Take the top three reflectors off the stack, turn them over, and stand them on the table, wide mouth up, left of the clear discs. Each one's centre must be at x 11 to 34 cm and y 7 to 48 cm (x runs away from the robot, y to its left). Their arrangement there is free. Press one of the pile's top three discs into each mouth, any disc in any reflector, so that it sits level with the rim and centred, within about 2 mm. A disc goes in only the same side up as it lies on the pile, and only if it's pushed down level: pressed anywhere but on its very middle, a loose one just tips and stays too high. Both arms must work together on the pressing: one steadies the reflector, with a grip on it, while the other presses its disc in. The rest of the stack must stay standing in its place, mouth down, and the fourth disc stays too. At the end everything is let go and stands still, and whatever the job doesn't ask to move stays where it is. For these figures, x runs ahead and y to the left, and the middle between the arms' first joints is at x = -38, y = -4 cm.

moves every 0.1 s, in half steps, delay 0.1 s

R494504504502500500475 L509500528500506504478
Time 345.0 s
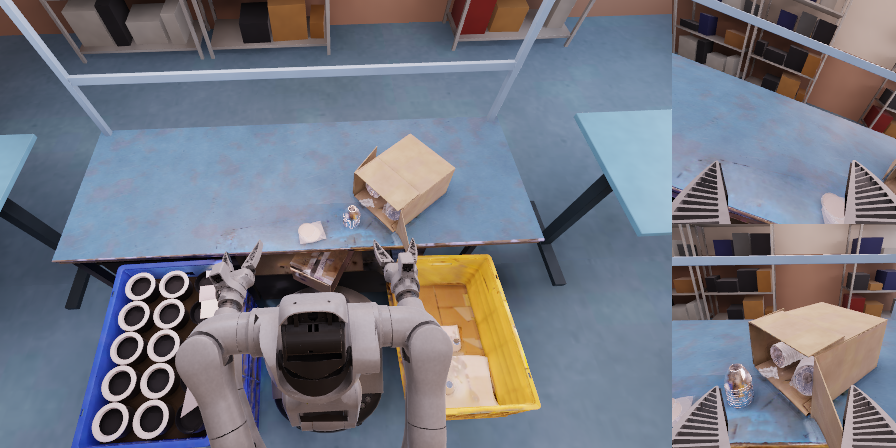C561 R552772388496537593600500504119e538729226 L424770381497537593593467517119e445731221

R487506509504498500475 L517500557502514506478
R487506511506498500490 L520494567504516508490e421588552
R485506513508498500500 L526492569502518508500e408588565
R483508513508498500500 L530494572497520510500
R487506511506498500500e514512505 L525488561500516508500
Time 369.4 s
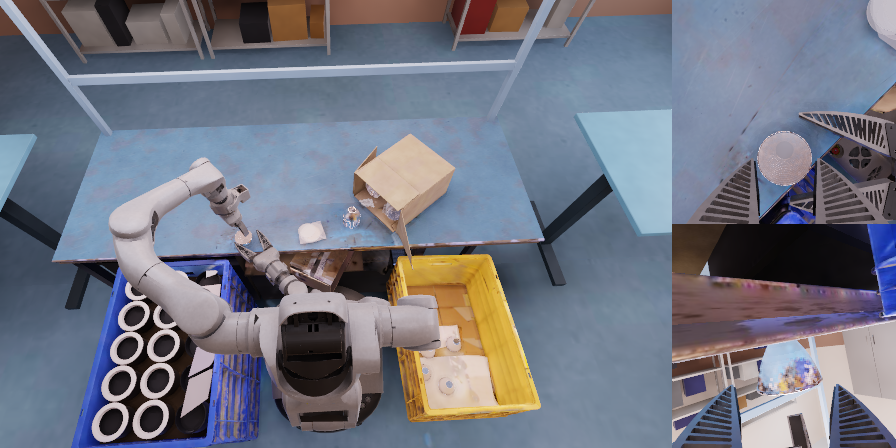C561 R412816414434512574426476438092e531767309 L408804418504600505573501432072e384673349

R553486487476510529500 L505458510506498494512e491472481
R559482489478510531500 L509460519508498494500
R563482489478510531500 L511464517508496494500
R569486492478510531500 L513470513508496494500
R570486494478510531500 L511474511506498496500
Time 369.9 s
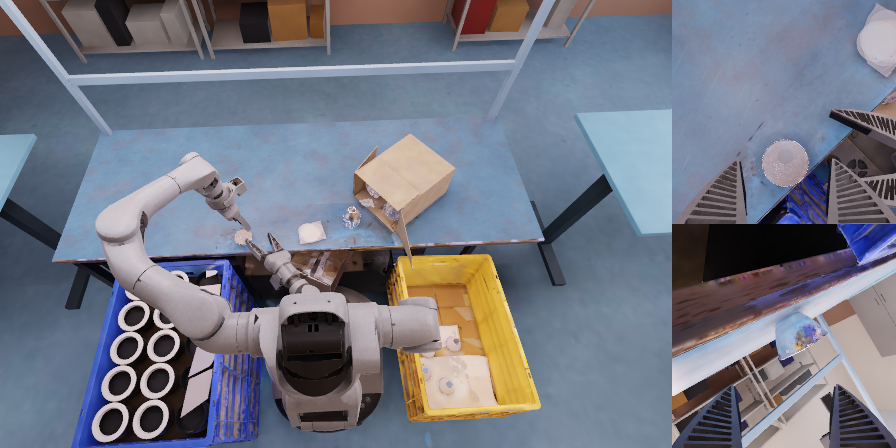C561 R426810412438509578432444452092e543770300 L410795420508599511575501434083e381668345

R574486494480508529500 L513478511506498496500e497484490
R576486494480508529500 L517480511506496494500
R548494497489506517500 L511484513506498496500
R546494498489506517500 L513488511506498496500
R564488503485508527500 L523488513506498496500
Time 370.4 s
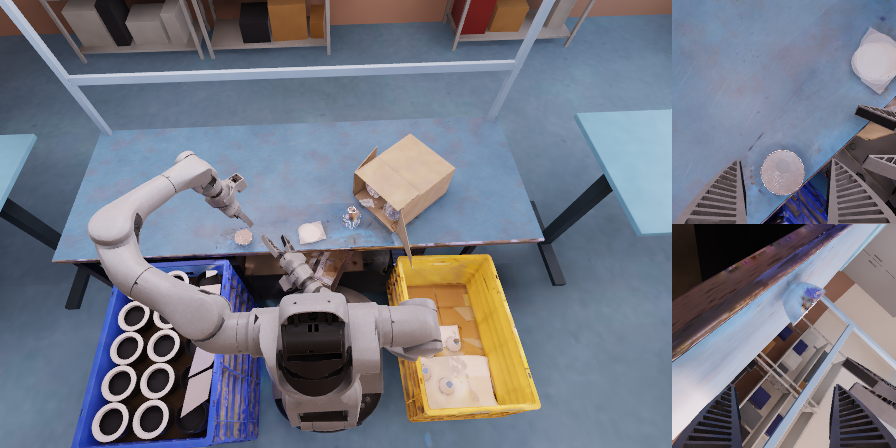C561 R441807412441508580444424467092e553771293 L413791422511598516577502436083e380666342

R550492501491506518500 L517492511e502488498
R550496497489504517500 L518496509504500496500
R566490503485506527500 L525488515508498494500
R548496501491504518500 L519492511506498496500
R544500496489504517500 L520498509504498496500
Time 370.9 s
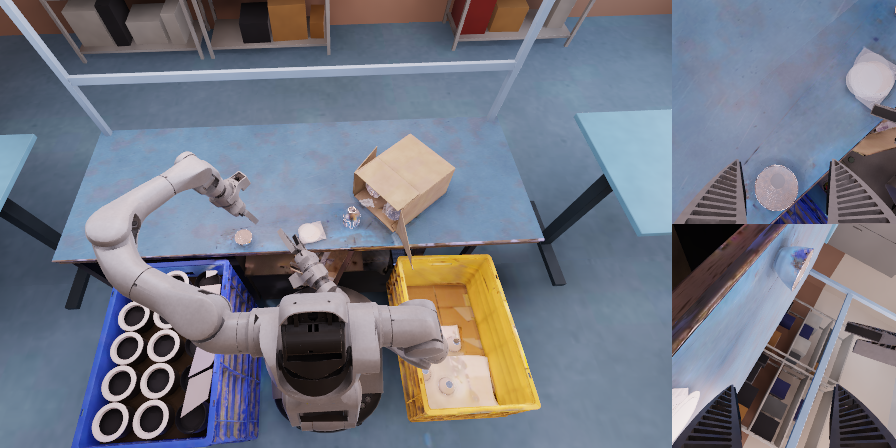C561 R455805413444506583459412478092e561770288 L418789424513597520578502438083e379666341

R562494501485506527500 L530500510506498496500
R544496498491504518500 L522502505
R544500496491504520500 L524504503502500496500
R562494503484506529500 L534504508504498494500
R544498500491502518500 L526506505
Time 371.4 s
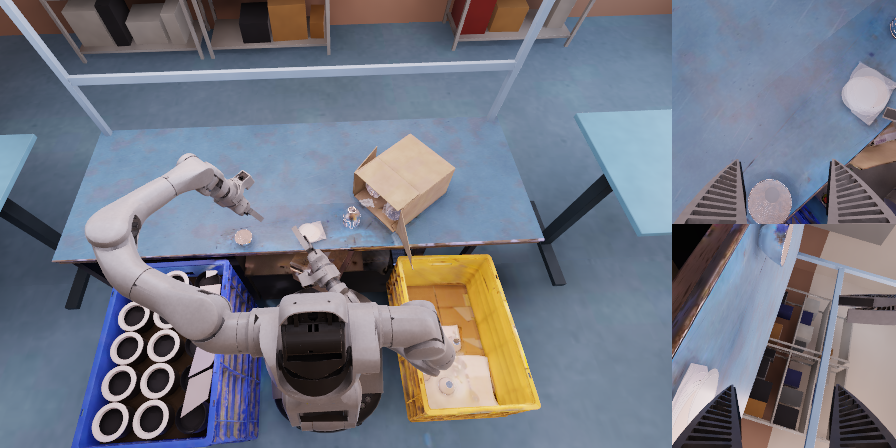C561 R470803415449504586479403492092e566768284 L424789426516596524579502439083e379667341

R540498498491502518500 L528508503504498496500
R560496505486506529500 L536508508506498496500
R568496504484506533500 L544512506506498494500
R564500501484504533500 L546514506506498494500
R562498503486504533500 L548516505506498494500
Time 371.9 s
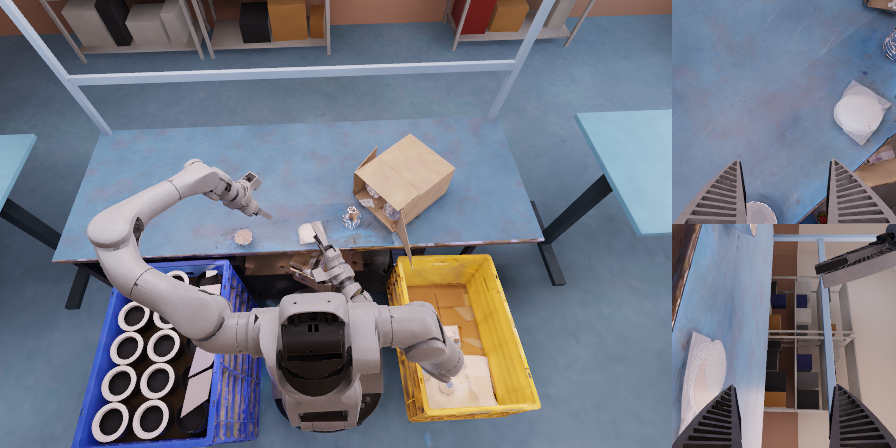C561 R484803417452502588504400504092e572765280 L432790428519594530581502441083e379669342

R560500503486506533500 L550516505506498494500
R556500503486506533500 L550518503506498494500
R554502503486504533500 L550520503506498494500
R554504505486504533500 L552522501504498494500
R552504507488506533500 L552524501504498494500
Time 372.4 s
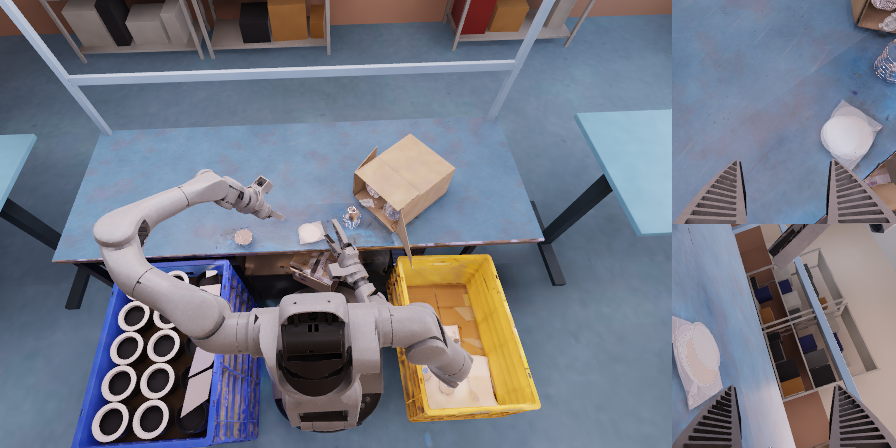C561 R499803419457499590535408516092e576764278 L444794430522591535583502444083e380672345

R548504507488506533500 L552526501506498494500
R546504508488504533500 L552526499506496494500
R544504508488504535500 L552528497504496494500
R542506508490506536500 L552528497504498494500e503538512
R538506508490506536500 L548530495e509536517
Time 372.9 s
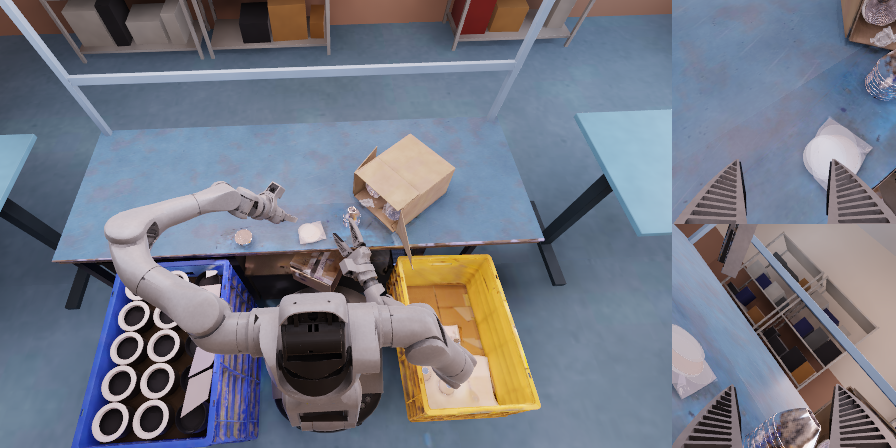C561 R511806421462497592562425523092e577763278 L456798432525587542584502446083e383678349

R536504510490506536500 L543542486
R531502512492504536500 L542536492
R528504509492504536500 L542534494
R525504511492504536500 L538534494
R524506509492504536500 L536536494
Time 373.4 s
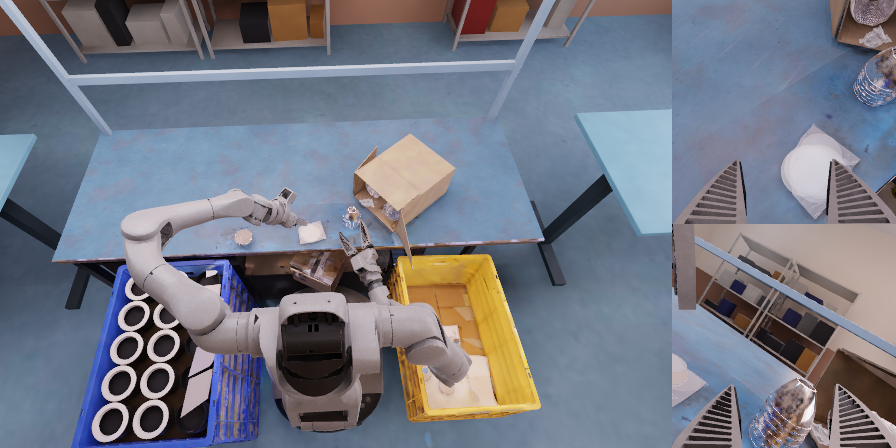C561 R518808423467494594584452526092e573765280 L465807430525588541584502446083e387684354

R520506509492504536500 L532536494
R514508507492504536500 L528534493
R504504502495502522500 L518522495
R500504500497500518500 L512522497e504522504
R502506500497500522500 L510524499e504524502
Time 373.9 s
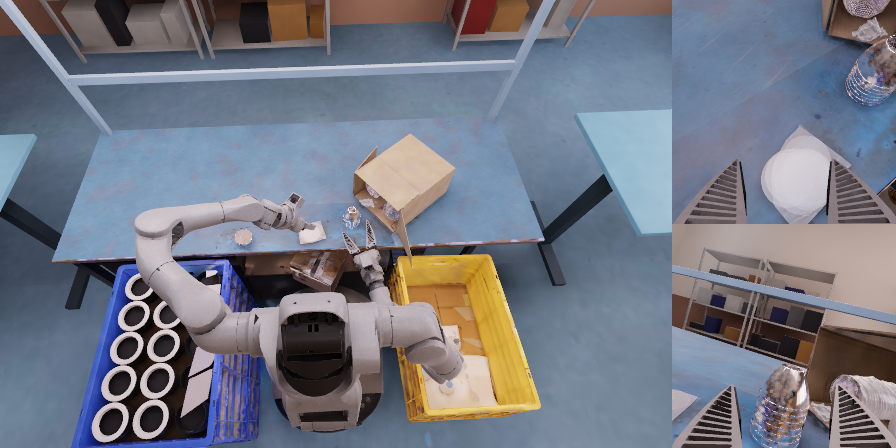C561 R523811425472493596594476525092e569767282 L471812431525587542584501446083e391688357

R502504500497500522500 L509528490
R500500500497500514500 L506518494
R498500500499502512500 L506512500
R498502500499502514500 L504512500
R498504500497500514500 L504512498
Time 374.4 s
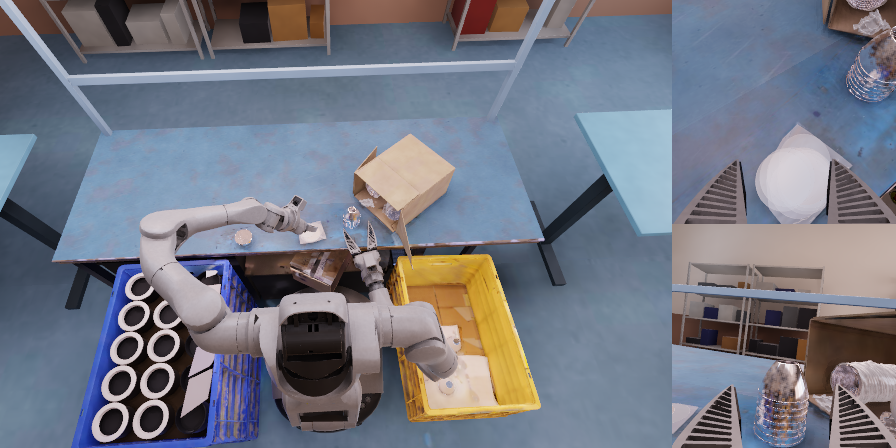C561 R523812425474492596596489525092e565768284 L472816430525588541584501446083e392691358

R500502500497500512500 L504514498
R500502498499500512500 L504514498
R498502498499500512500 L504514496
R498500500500500508500 L504510498
R496498500 L502508498
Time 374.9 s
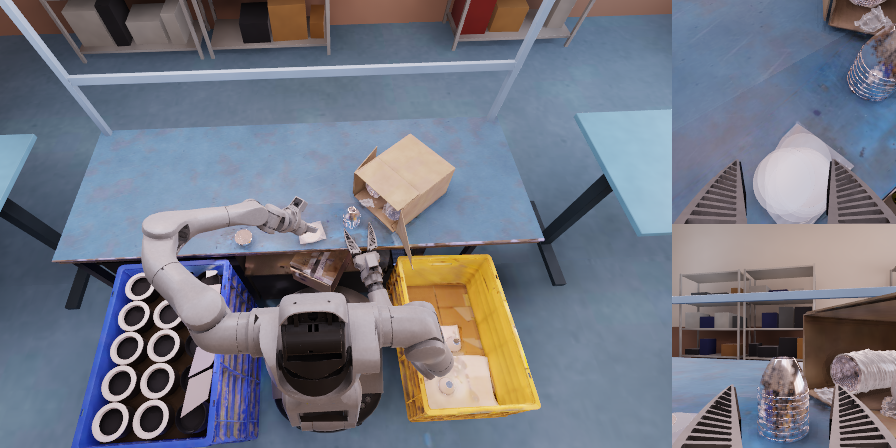C561 R524813425476491597597499524092e563769285 L472818430525588541584501446083e393692358

R498498498 L502504498
R498498498 L502504496
L502504498
L502504498
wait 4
L500500498500516500500
L502502498500530500500
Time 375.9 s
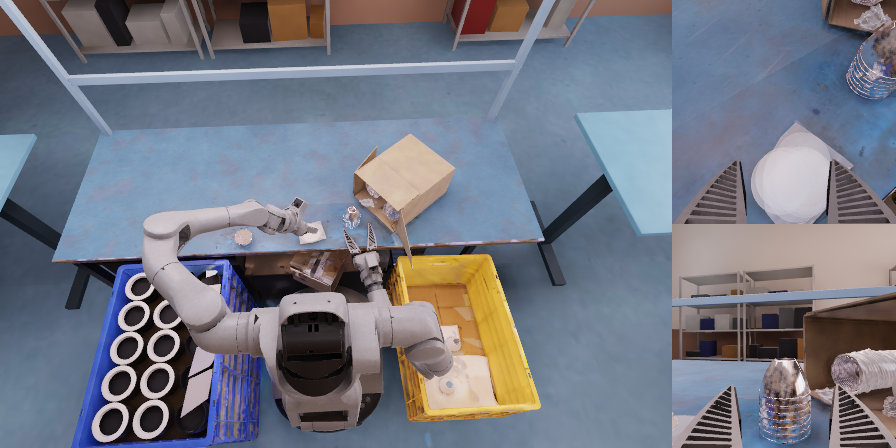C561 R524813425476490597597500524092e562769285 L474819429528587540581500442083e393692359

L494498504500534500500
L492494506502534500500
L490494505502534502500
L494494506500534502500
L496494506500534500500
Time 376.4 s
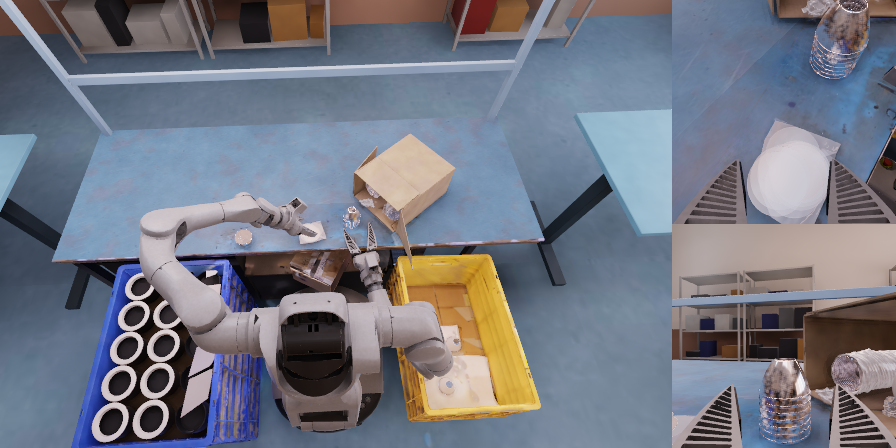C561 R524813425476490597597500524092e562769285 L473820428539588528558500419083e393690359

L500492508502534500500e508500504
L502492508502534500500e510502507
L502498502500534500500
L500500502500534500500
L504494506500534498500
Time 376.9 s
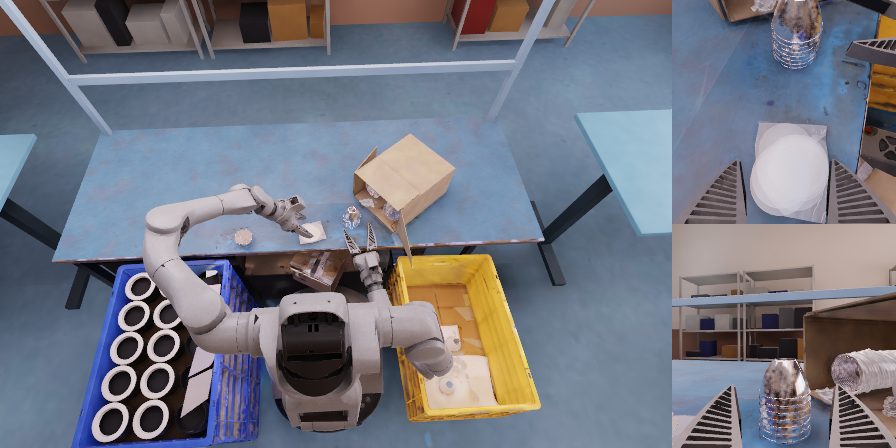C561 R524813425476490597597500524092e562769285 L473820428546588514529500404083e397689361

L504494508502534498500
L504496506502536500500
L504498502500536500500
L504498502500536500500
L504502500500534500500
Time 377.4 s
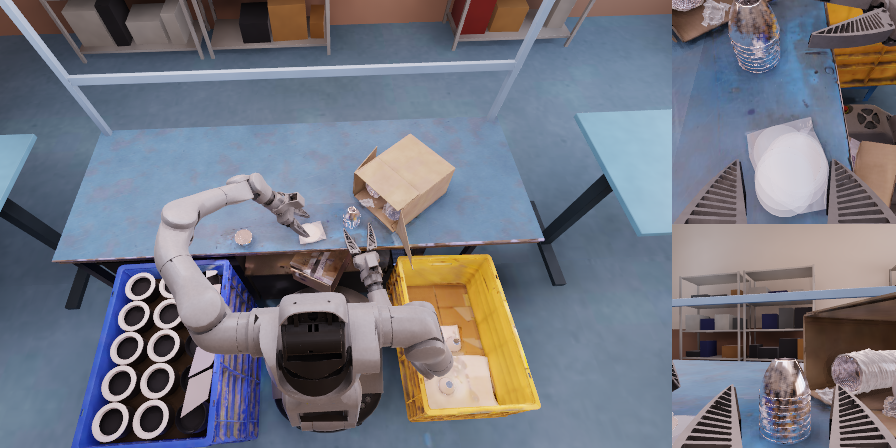C561 R524813425476490597597500524092e562769285 L473819429548588499497501400083e405692366

L506502500500534498500e549536517
L508500500500520498500e530526508
L506506496
hold
L502498504
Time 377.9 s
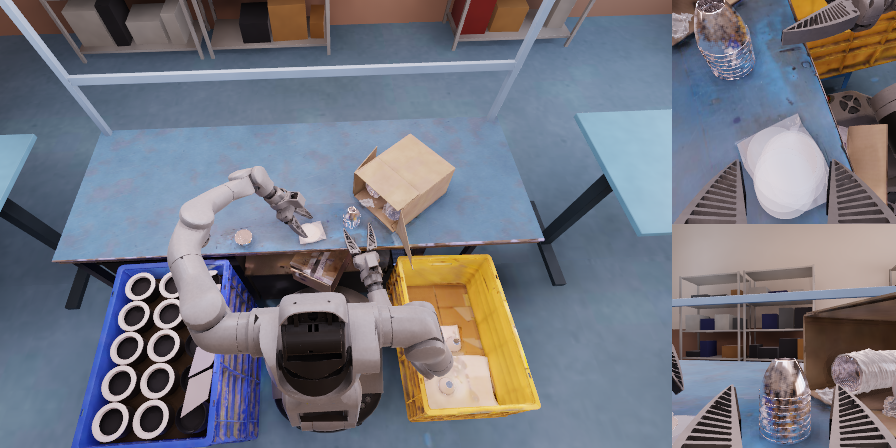C561 R524813425476490597597500524092e562769285 L474820428548587491482500402083e412697368

L502498504
hold
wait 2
R495504516 L500506498500500500492
R492508530 L500514494500500500492
R490502542 L500518496
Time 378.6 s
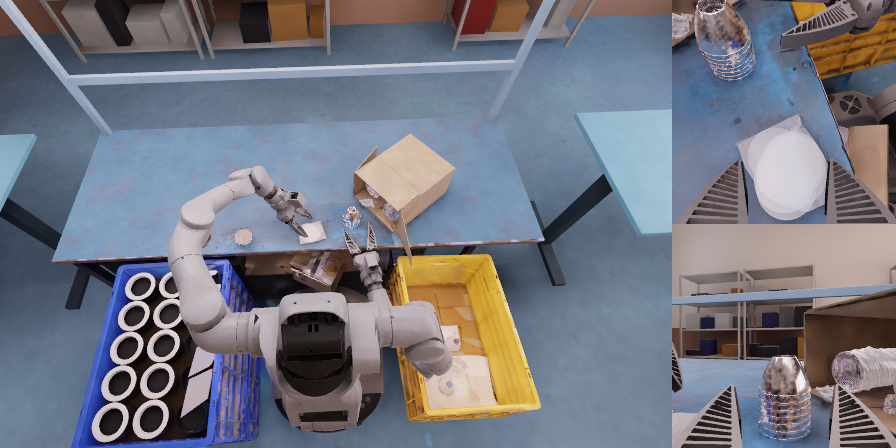C561 R523815428476491597597500525092e561769287 L474821428548587492482501402075e413697368

R488498543 L500520496
R490496530 L498514498
R493496526 L498510500
R493498526 L498510502
R493496528 L500512500
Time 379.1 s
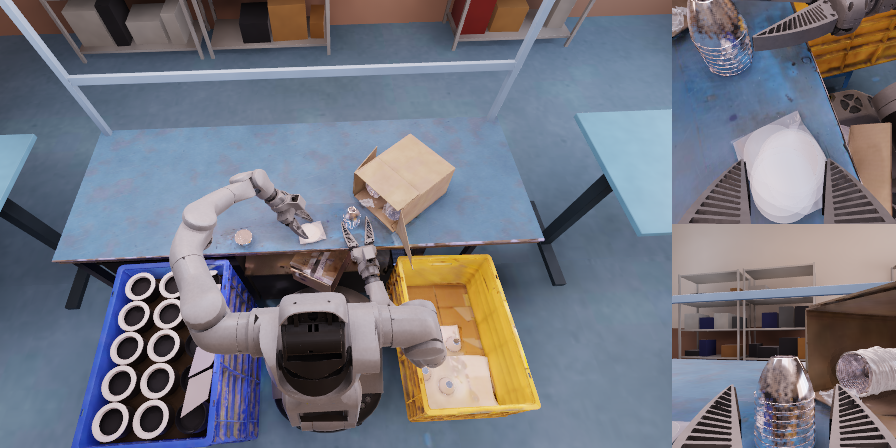C561 R521815435476491597597500524092e557770293 L474824428548587492482501402075e414699368

R495498516 L500508500
R495500514 L500504500
R495502514 L500504500
R495500516 L500504500
R495500514 L500506502
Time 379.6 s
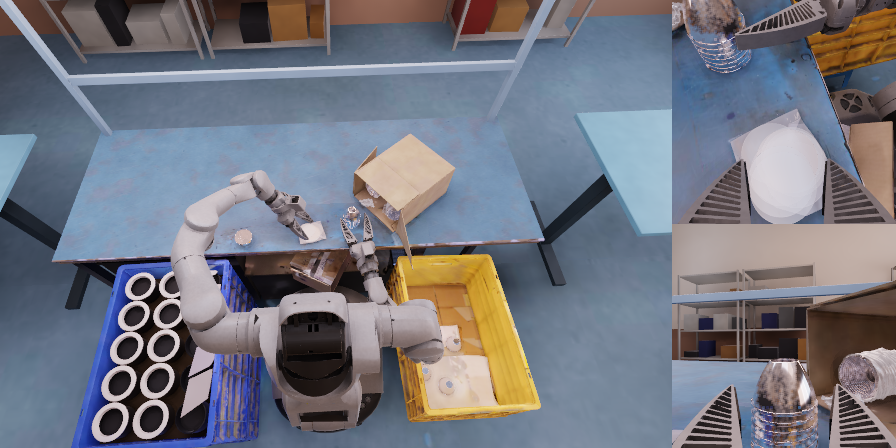C561 R520815438476490597597500524092e555771297 L474825427548587491482500402075e414700368

R495500510 L498504502
R495500510 L500502500
R495500512 L500502502
R497500510
R498500506 L500502502
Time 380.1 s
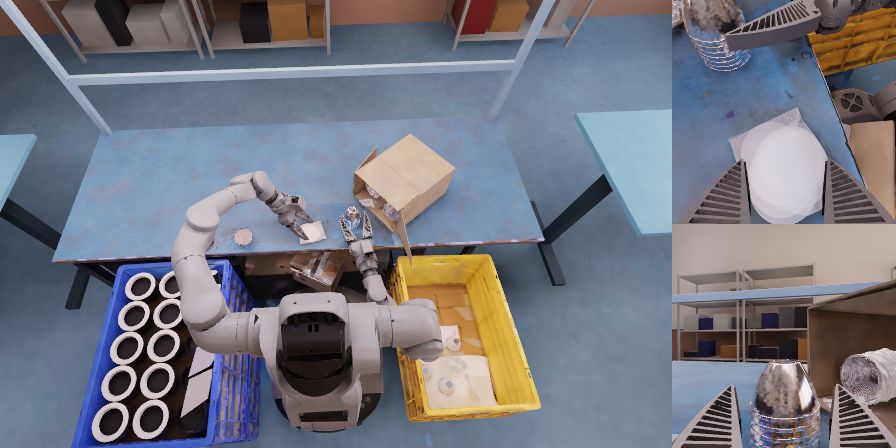C561 R520815440476490596597500524092e554771298 L474826428548587492482501402075e415701368

R498500506
R498500504
hold
R500500504500500500490 L500502500500500500490
R500500504500500500490 L500502500500500500490
R500500502500500500481 L500500500500500500487
R500500500500500500481 L500500500500500500492
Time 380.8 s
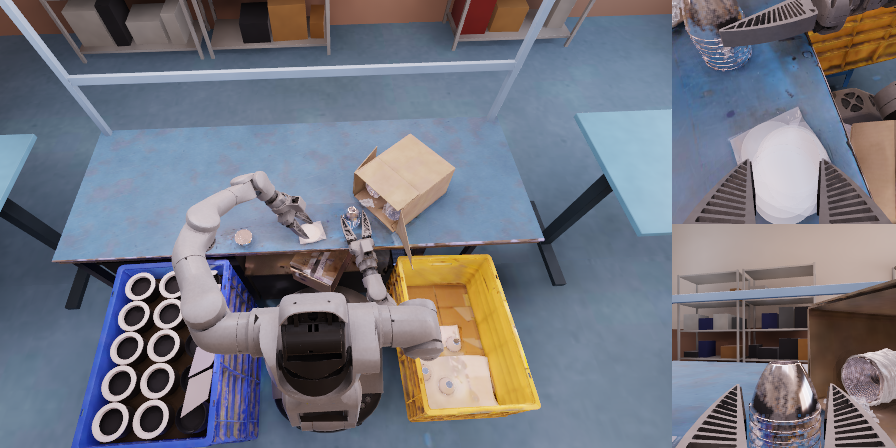C561 R520814441476490596597500525073e553771299 L474826428548587492482501402060e415701368

R500500500500500500484
R500500500500500500490
R500500500500500500491
R500500500500500500491
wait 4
R500488500500500500507 L498484500
R500478500 L494470502
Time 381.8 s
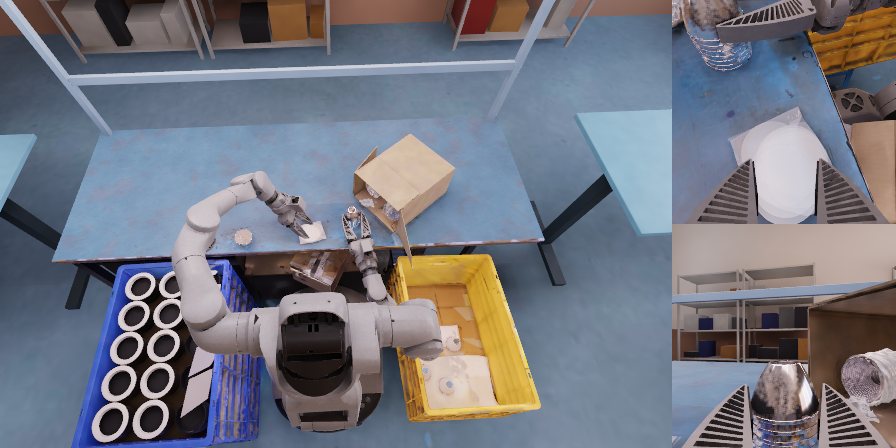C561 R518813441475490596597500525068e555771298 L475825427548587491481500402059e414700368

R508468500 L477454511
R510460501 L467448514
R508460498 L455452520
R508462496 L447458521
R508480498 L465474516
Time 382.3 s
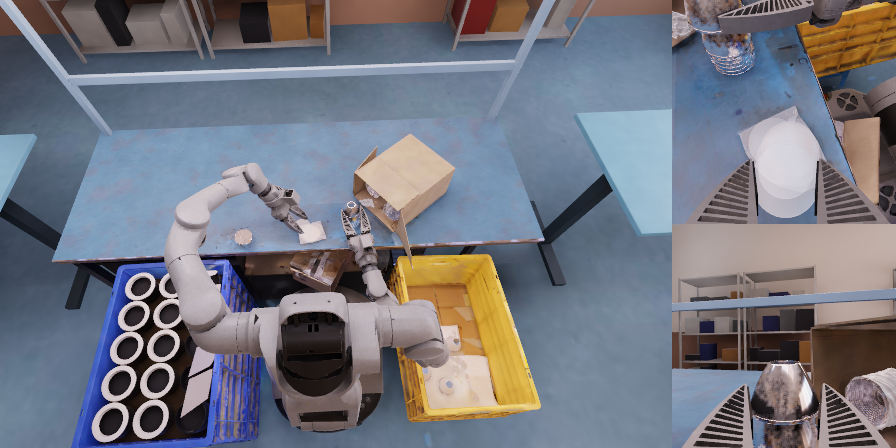C561 R518804441475490596597501525068e561770293 L466815429548587491481500402059e410695367

R508496498 L487486511
R508500500 L500494504
R508500500 L500494504
R508500502 L500494504
R508500502 L500494504
R506500500 L500496502
R504500500
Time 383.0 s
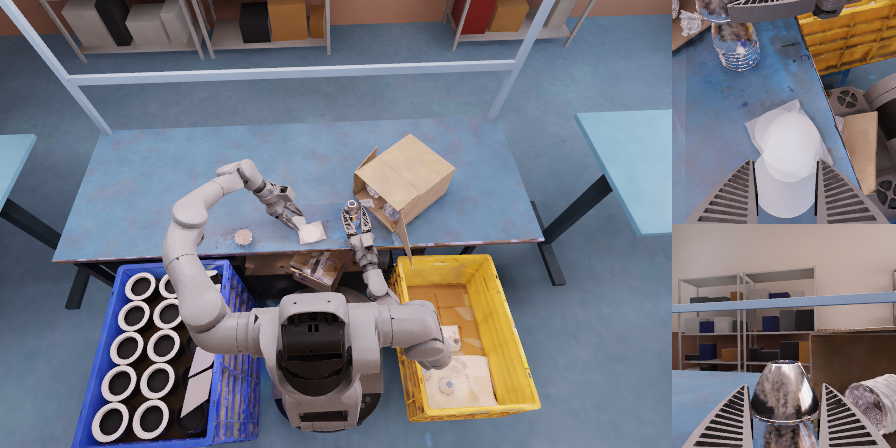C561 R519803441475490596597500525068e563770291 L465814431548587492482501402059e408694367

hold
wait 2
R486500497503500484500 L494488504500496500495
R474500493506498468500 L488476507500490500507
R468502490506498464500 L481472511502486502500
R463504488508498466500 L478472509500486502500
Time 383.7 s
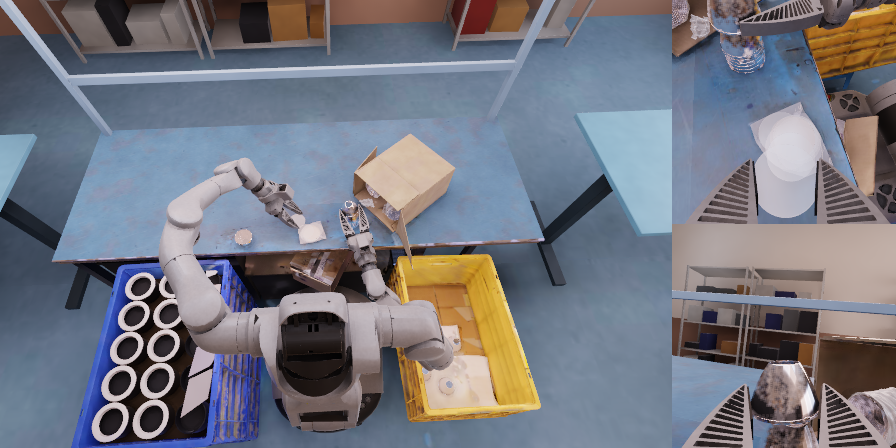C561 R515803440473491596595481525068e564769291 L464810432549587495487501401059e405690366

R457506486508498466500 L476472507500486500500
R451508483508498466500 L474474507500486500500
R449508483508496466500 L474476505500486502500
R447508483508496464500 L474476505500486502500
R445506483508496464500 L474478503500486500500
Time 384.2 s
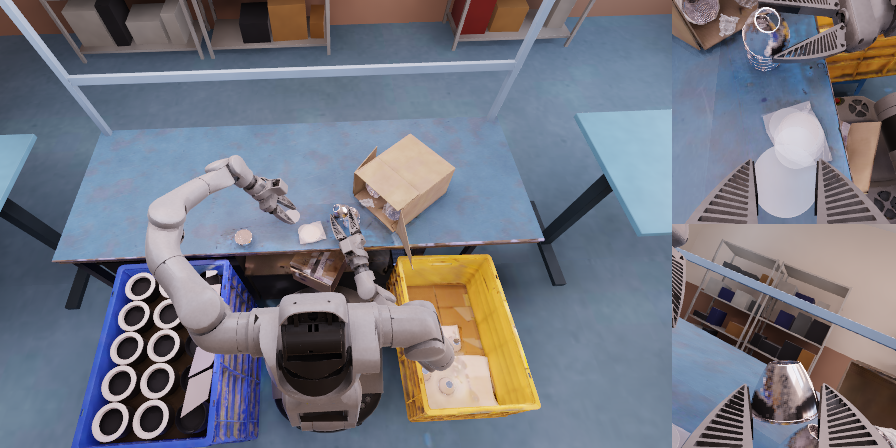C561 R504803437469493595583449524068e564769289 L458803433549587500499501400059e397684361

R445508481508498466500 L472478503500486500500
R443508481510498466500 L470480500500486502500
R441508481510496466500 L470480502500486502500
R441506483510496466500 L472482501500486500500
R441504485510496466500 L472484499500486500500
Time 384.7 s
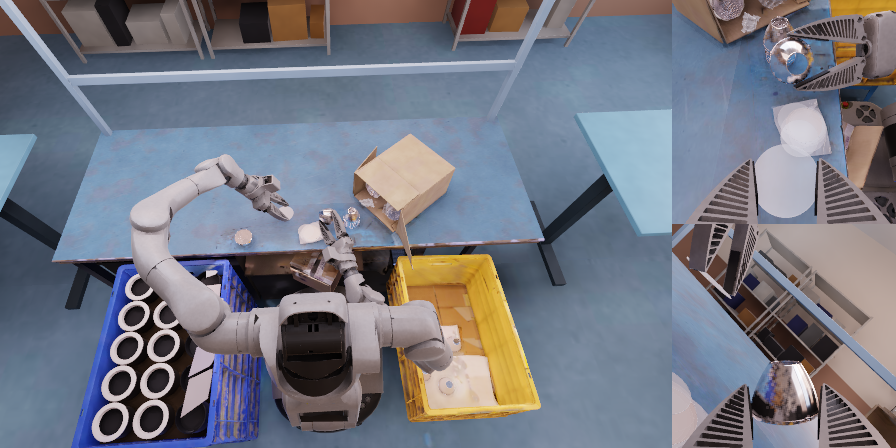C561 R491805432464495593561423520068e562769288 L452798433549587506511501401059e390680356

R439504485512496467500 L470486496500486500500
R439506485512496467500 L472486499500486500500
R439508485510496466500 L472488497500486502500
R441510485510496466500 L472490495500486502500
R441506485512494467500 L472492495500486500500
